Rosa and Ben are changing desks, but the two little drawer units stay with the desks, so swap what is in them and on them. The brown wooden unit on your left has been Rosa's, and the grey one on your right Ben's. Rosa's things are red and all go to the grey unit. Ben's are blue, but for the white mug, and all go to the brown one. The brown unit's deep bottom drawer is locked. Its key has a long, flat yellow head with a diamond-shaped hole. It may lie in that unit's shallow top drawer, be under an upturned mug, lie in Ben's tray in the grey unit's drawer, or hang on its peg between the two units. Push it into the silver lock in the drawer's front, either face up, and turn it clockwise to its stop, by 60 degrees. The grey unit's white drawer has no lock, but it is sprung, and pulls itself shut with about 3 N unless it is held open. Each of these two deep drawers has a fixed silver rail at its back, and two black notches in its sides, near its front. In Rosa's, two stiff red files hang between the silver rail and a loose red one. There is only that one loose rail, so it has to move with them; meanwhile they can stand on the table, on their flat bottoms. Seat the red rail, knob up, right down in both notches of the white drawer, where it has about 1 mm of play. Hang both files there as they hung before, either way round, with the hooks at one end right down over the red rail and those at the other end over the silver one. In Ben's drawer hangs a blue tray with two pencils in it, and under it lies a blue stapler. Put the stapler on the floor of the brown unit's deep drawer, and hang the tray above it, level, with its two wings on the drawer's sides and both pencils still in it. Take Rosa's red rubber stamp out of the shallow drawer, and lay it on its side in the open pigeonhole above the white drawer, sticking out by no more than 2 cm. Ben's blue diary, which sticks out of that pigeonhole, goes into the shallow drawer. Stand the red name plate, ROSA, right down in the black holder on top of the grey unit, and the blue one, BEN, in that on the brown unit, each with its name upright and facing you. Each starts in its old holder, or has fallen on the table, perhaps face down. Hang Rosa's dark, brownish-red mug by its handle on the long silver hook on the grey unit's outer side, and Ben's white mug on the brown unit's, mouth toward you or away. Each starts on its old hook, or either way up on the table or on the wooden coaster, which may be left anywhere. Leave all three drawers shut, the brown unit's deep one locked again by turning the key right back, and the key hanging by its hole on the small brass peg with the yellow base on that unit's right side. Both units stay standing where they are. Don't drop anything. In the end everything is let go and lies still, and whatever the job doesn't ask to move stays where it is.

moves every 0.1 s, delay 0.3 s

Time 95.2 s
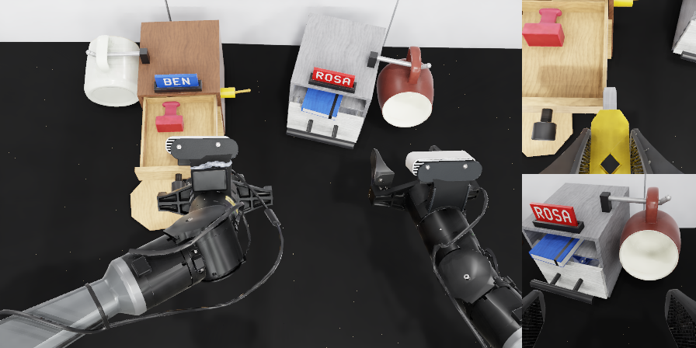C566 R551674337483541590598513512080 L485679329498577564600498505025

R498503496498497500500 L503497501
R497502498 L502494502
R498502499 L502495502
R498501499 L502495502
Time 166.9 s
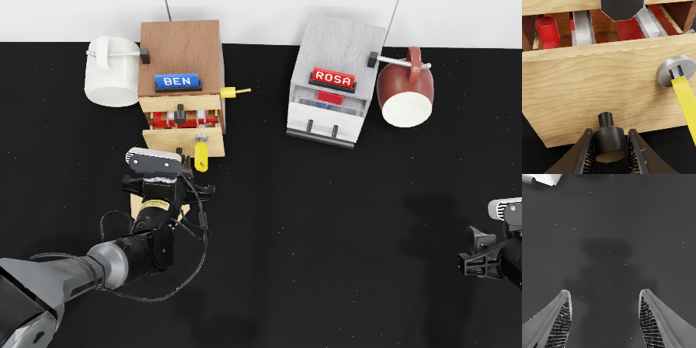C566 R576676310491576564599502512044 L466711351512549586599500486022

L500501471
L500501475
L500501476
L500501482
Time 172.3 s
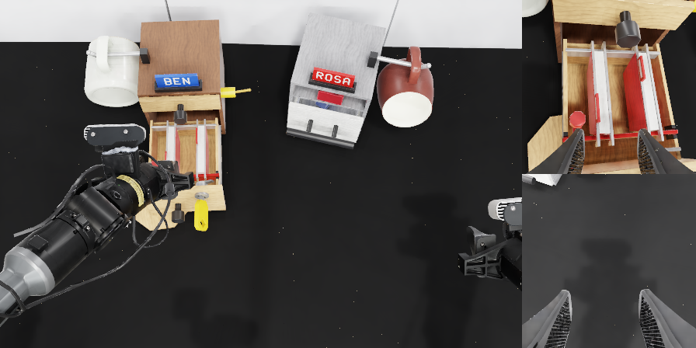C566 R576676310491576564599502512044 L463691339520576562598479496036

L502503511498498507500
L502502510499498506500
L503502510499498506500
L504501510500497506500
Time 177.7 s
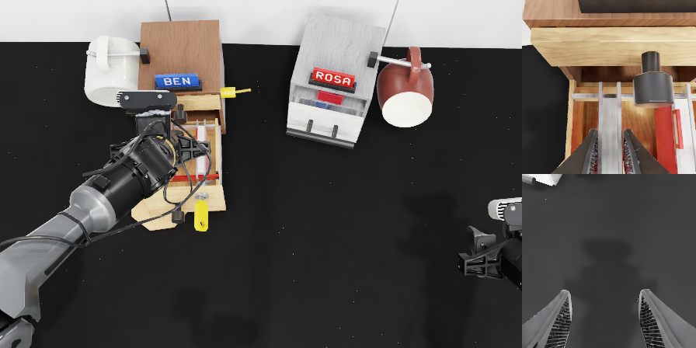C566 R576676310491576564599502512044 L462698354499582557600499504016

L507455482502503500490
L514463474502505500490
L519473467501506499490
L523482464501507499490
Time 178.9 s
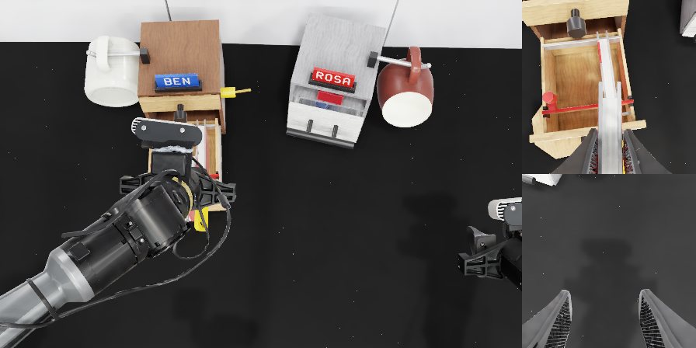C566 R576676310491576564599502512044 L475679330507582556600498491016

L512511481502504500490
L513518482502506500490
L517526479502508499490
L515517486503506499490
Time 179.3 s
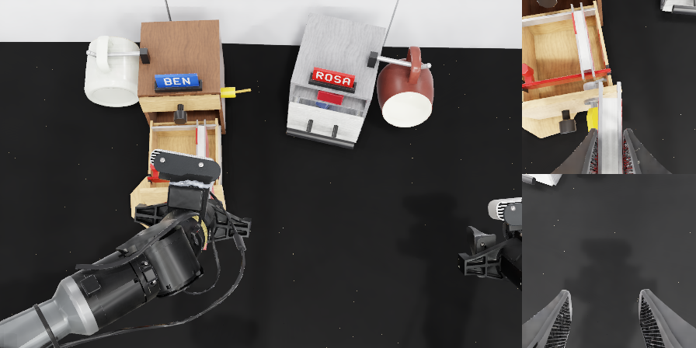C566 R576676310491576564599502512044 L480682320509583555599499485016

L512519491503506498490
L510522495503505499490
L510526495502506499490
L510524496502505499490
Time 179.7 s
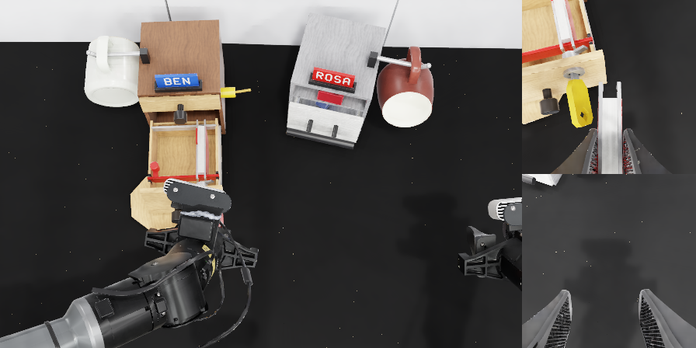C566 R576676310491576564599502512044 L483690313512583555598500479016

L509518497502505499490
L508514499502504500490
L507512500502503500490
L506511500501503500490
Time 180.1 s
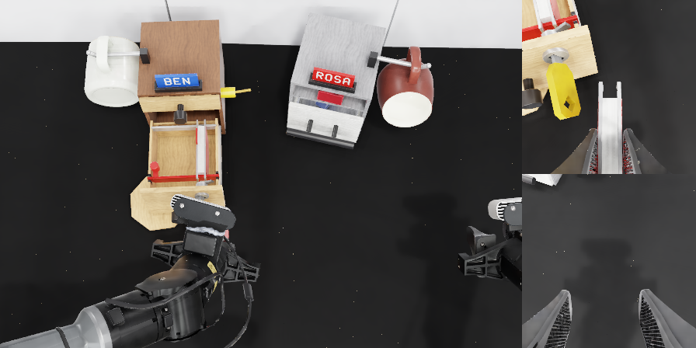C566 R576676310491576564599502512044 L484698311515582555597499475016

L505510500501503500490
L505509501501503500490
L504509501
L504509502
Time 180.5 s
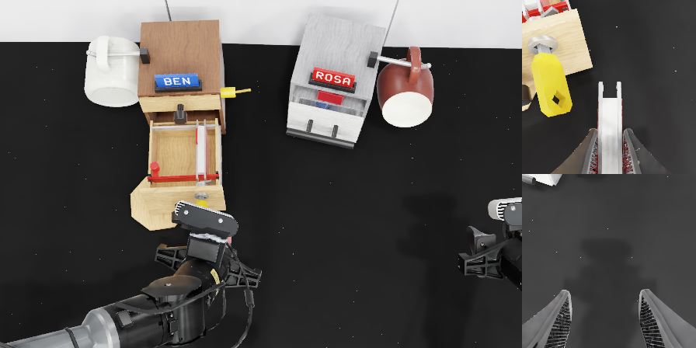C566 R576676310491576564599502512044 L485702311516582554596499473016

L503507502
L503504502
L503502502
L503501502
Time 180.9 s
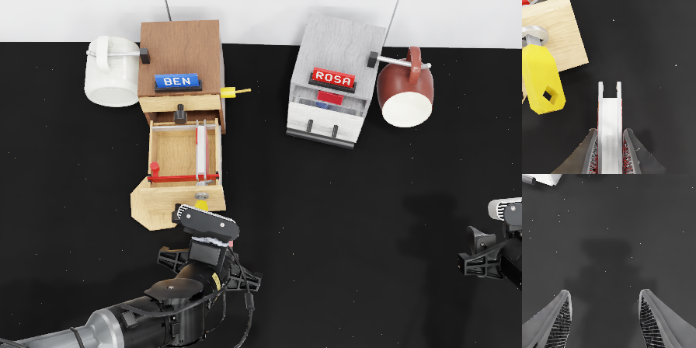C566 R576676310491576564599502512044 L486704310517582554596499472016

L503501502
L503501502
L502500501
hold
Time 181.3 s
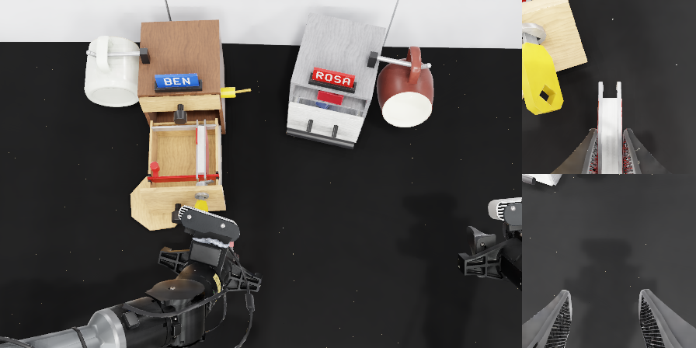C566 R576676310491576564599502512044 L486705311517582554596499471016

hold
hold
L501504500
L501507500
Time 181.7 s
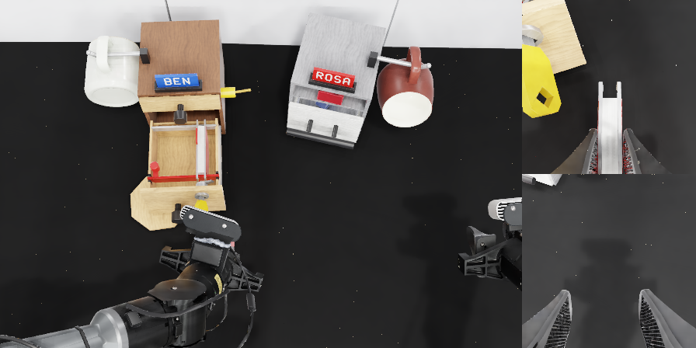C566 R576676310491576564599502512044 L486706311517582555596500471016

L501510500
L500508499
L499508499
L499509499
L499509499
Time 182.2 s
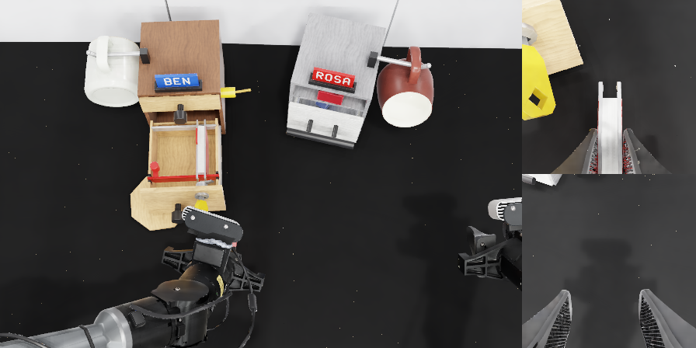C566 R576676310491576564599502512044 L487707311518582555596499471016

L499508499
L499507499
L498505499
L498504499
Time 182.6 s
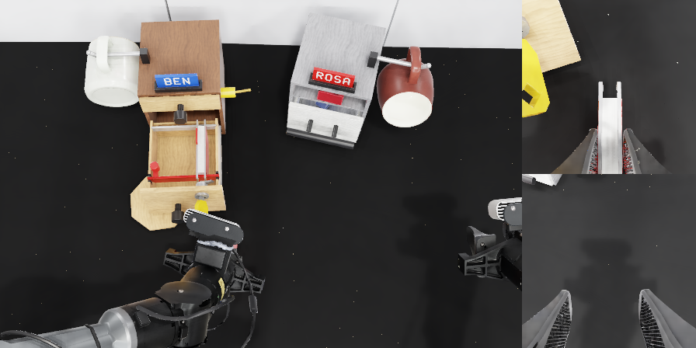C566 R576676310491576564599502512044 L487709311518582555596499471016

L498502499
L498502499
L498502499500500500519
L498502499500500500519
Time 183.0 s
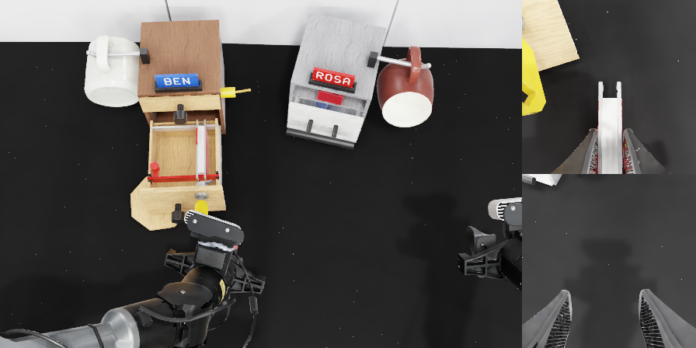C566 R576676310491576564599502512044 L487710311518582555596499471016

L498501499500500500515
hold
hold
hold
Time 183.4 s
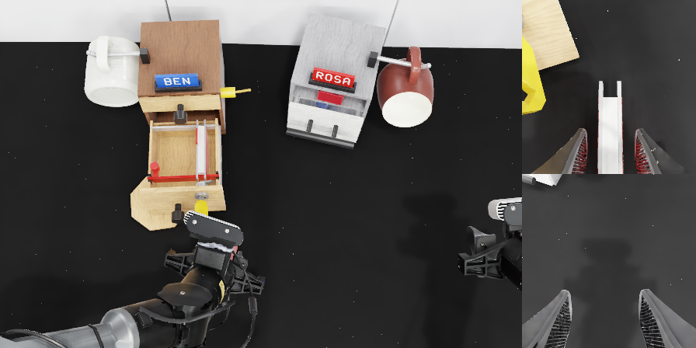C566 R576676310491576564599502512044 L487711311518581555596499471033

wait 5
L499487496
L498474491
L495463493
L492459499500497501500
L486459519500492501500
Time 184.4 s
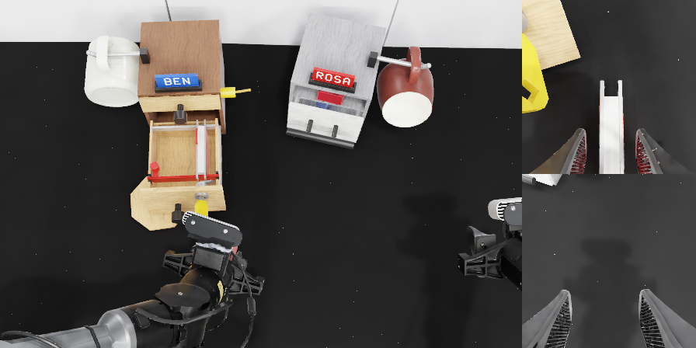C566 R576676310491576564599502512044 L487709310519581555595498470033

L482460537499488501500
L481469545499487501496
L484478544499488501500
L487488541498489501500
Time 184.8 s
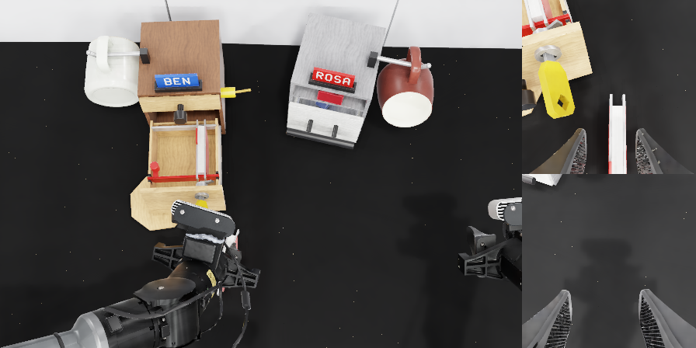C566 R576676310491576564599502512044 L484696313517581557597498474033

L493495528498493501500
L496501527498494501500
L497505528498493501500
L498507529498493500500
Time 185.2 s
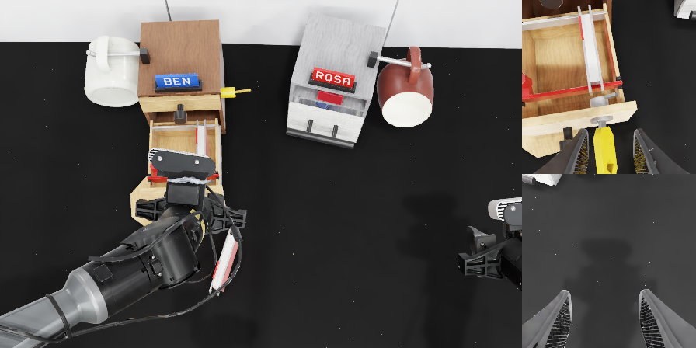C566 R576676310491576564599502512044 L478688326509580559599499487030

L497507526499493500500
L498505519499495500500
L500505516499496500500
L501505514499497500500
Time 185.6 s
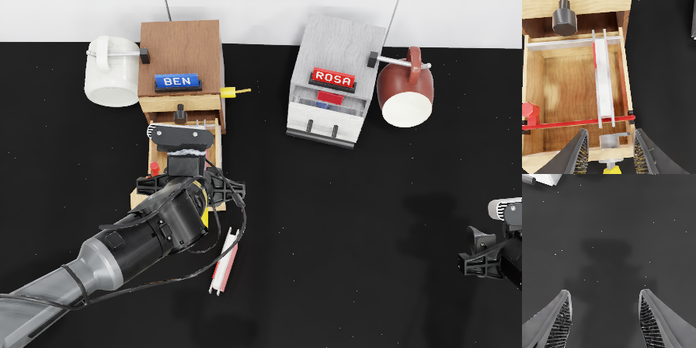C566 R576676310491576564599502512044 L476689337503581559600499495030

L501505512499497500500
L501505510499497500500
L501505509499497500500
L501504509499497500500
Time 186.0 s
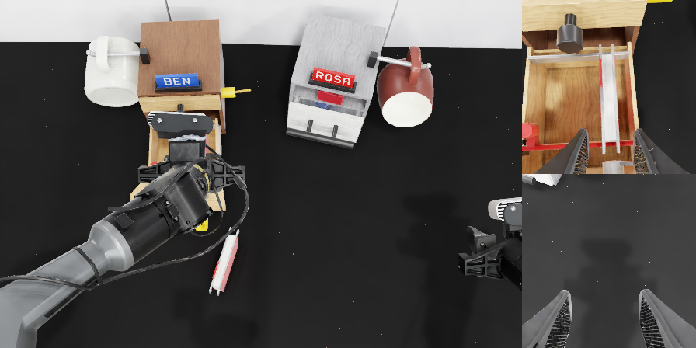C566 R576676310491576564599502512044 L476691342501581559600499499030

L500504510499497500500
L500503508
L500502505
L501502502
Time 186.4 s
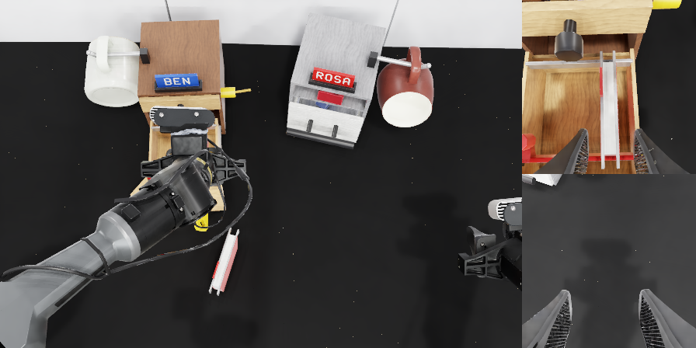C566 R576676310491576564599502512044 L476692344500581558600500501030

hold
hold
hold
hold
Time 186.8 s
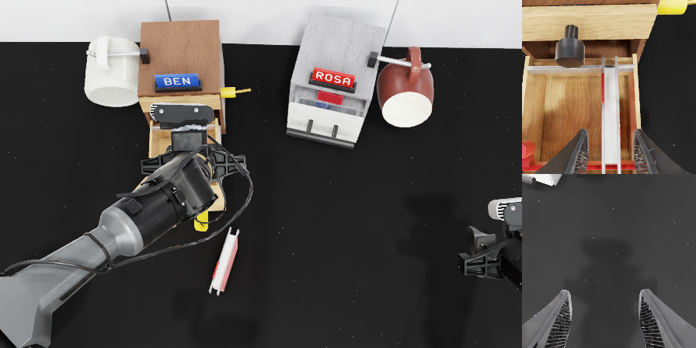C566 R576676310491576564599502512044 L476693346499581558600500502030

hold
hold
L499506504
L499512508500500499500
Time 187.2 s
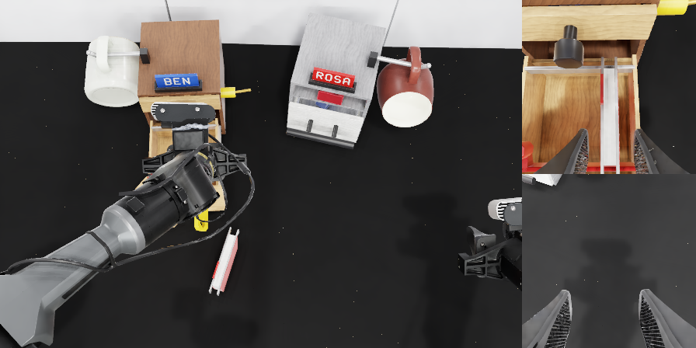C566 R576676310491576564599502512044 L476693346498582558600500503030

L499511508
L501511509
L502511508
L502510506
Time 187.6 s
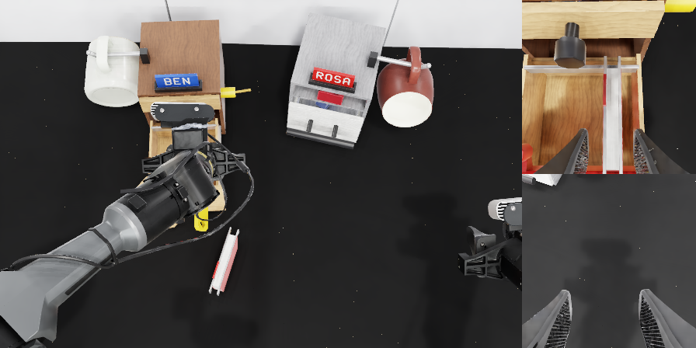C566 R576676310491576564599502512044 L475695347498582557600500504030

L501508506
L501507506
L500507507
L500506506
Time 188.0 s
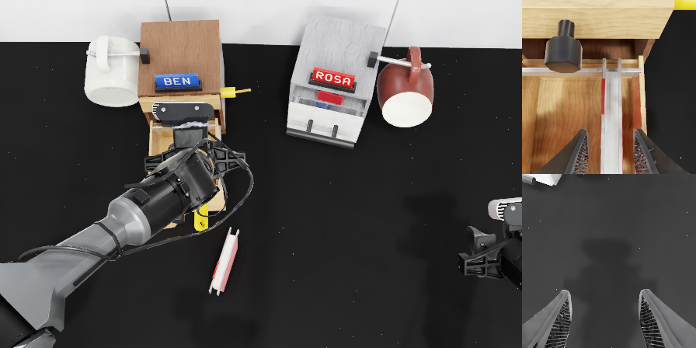C566 R576676310491576564599502512044 L475699349498582557600499504030

L501505506
L501505506
L501503505
L501501505
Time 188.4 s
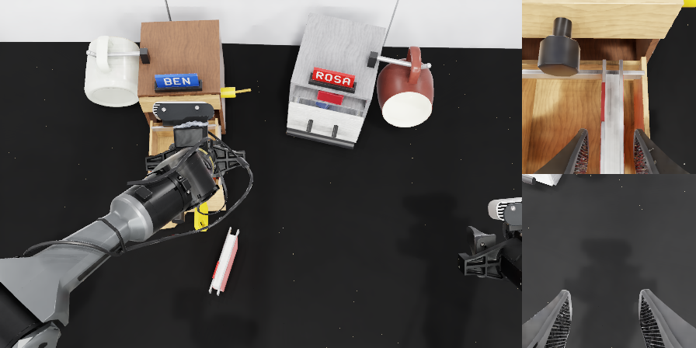C566 R576676310491576564599502512044 L475701350499583556600499505030

L501499504
L501499503
L502498503
L502498503
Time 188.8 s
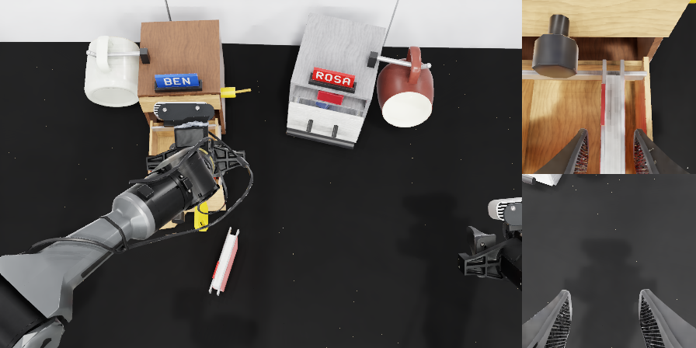C566 R576676310491576564599502512044 L475702351498583556600499505030

L501498502502501500470
L501499501501500500470
L500500500501500500484
L500501500500500500485
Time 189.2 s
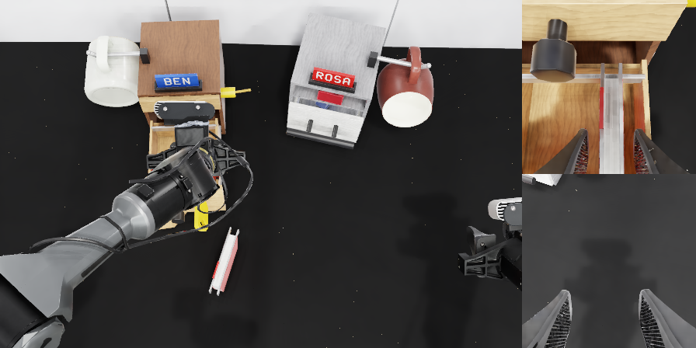C566 R576676310491576564599502512044 L475702352499582557600499504023

L499500500500500500485
L500500499
hold
hold
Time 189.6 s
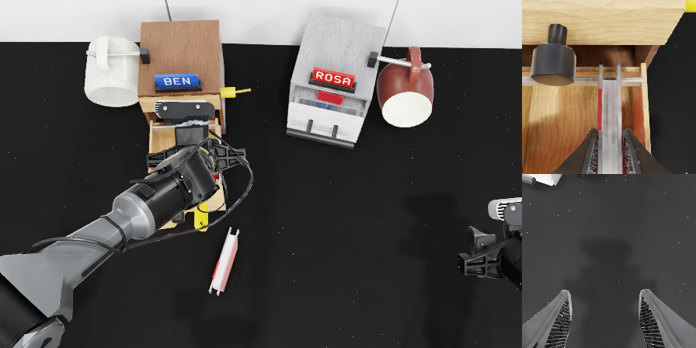C566 R576676310491576564599502512044 L475702352499582558600499504016

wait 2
L499490500
L499479500
L499469499
L501462498
L501461495
L501463492
L502465479
L503464467499501499490
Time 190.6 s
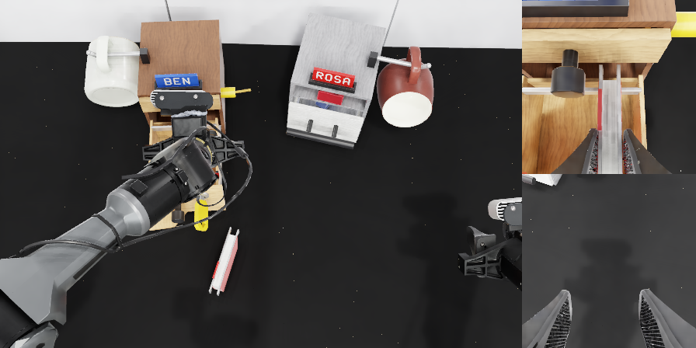C566 R576676310491576564599502512044 L475694353498581558600499504016

L515467465499502499490
L525472468499503499490
L524482477
L527492495
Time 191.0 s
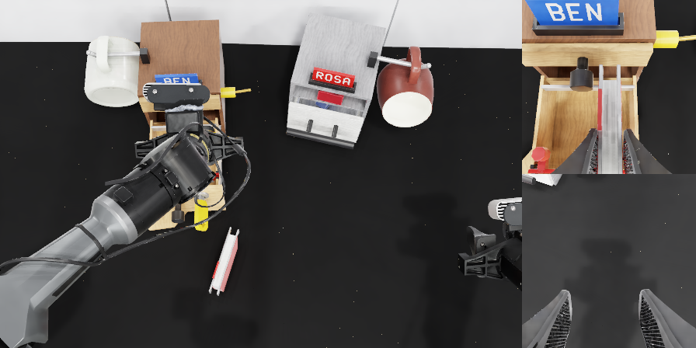C566 R576676310491576564599502512044 L475683347498581559600499503016

L530501511499501499490
L533507519
L528519521498502500490
L522527521
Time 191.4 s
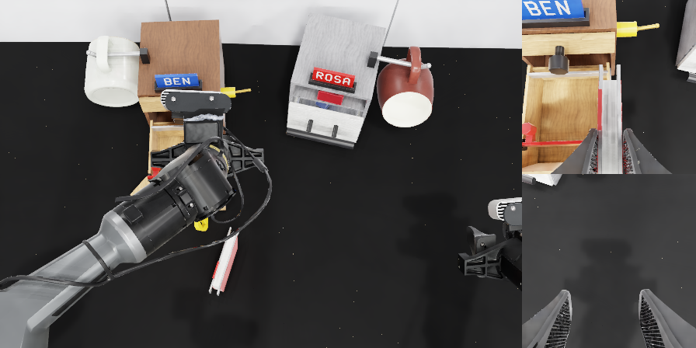C566 R576676310491576564599502512044 L483678342501581559600499500016

L517532522
L513521516499502499490
L509521516
L508520515
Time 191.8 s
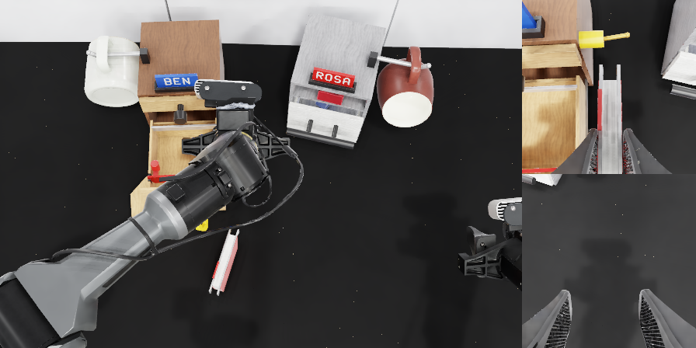C566 R576676310491576564599502512044 L492685349500581558600500499016

L508521516501502497490
L508520514
L506514511
L504513508
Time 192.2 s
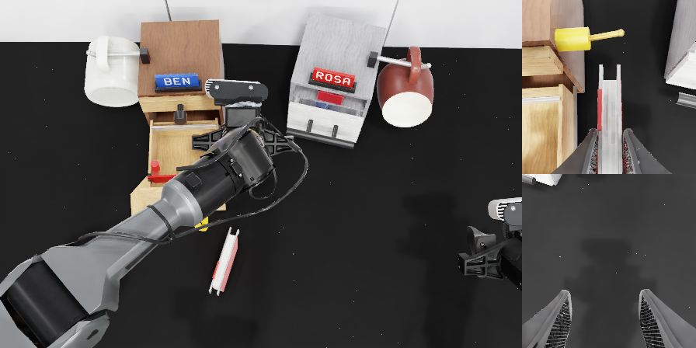C566 R576676310491576564599502512044 L493694355501582557600501498016

L502511507
L502509506
L502508505
L502508505
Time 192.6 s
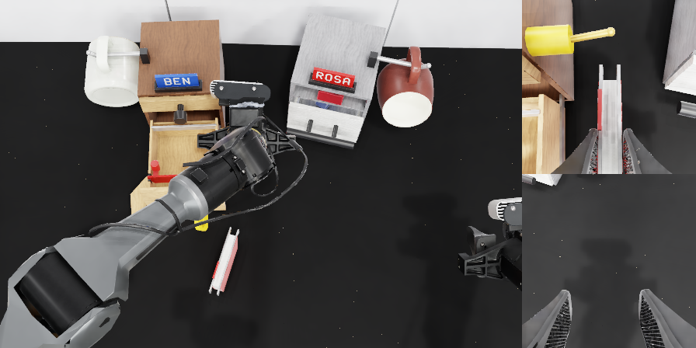C566 R576676310491576564599502512044 L495700358503582557600499497016

L501507505
L501507505
L501504504
L501502503
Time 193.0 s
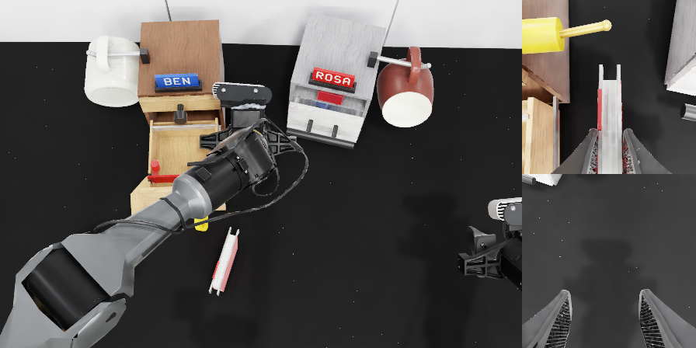C566 R576676310491576564599502512044 L495703359503582557600499496016

L501500502
L501499502
L501498502
L501498502
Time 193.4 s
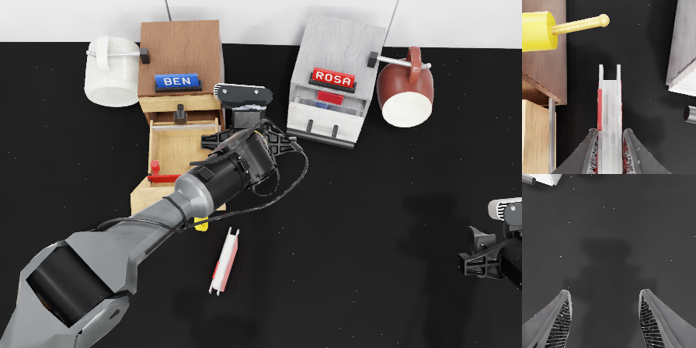C566 R576676310491576564599502512044 L495705360503582557600499496016

L501498502
L501498501
L501498501
L501498501
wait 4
L500506499
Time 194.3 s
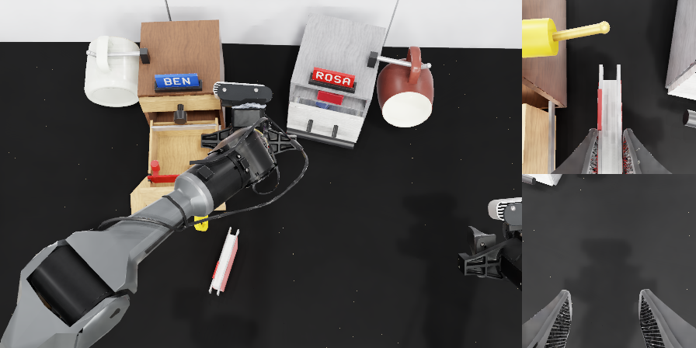C566 R576676310491576564599502512044 L495704361503582558600499496016

L500509499
L500512499
L499511498
L499512498
L499511498
L499511498
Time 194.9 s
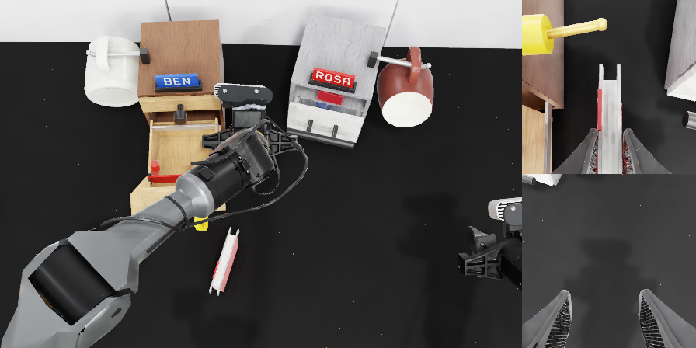C566 R576676310491576564599502512044 L496706361504581558600498497016

L498511498
L498510497
L498508498
L498506498
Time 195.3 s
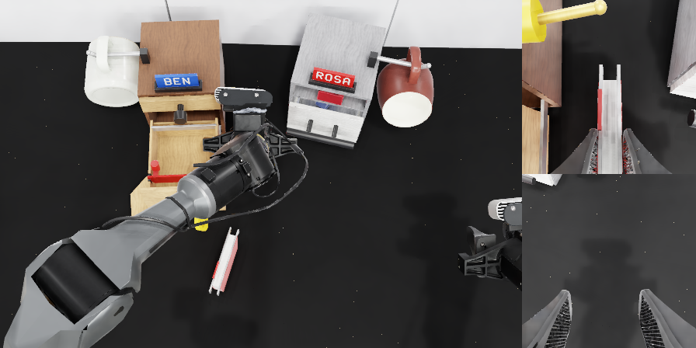C566 R576676310491576564599502512044 L496708361504581558600498497016

L498505498
L498504498
L498504498499501501514
L498504498499501501511
